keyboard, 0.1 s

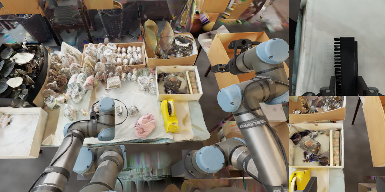R 384 625 482, 1 89 46, 100 -2 3, 88. L -214 997 322, -17 98 -3, -18 0 98, 35. Camera 1032, 1 88 48, 100 -1 0

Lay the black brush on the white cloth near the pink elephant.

L> f5 x35
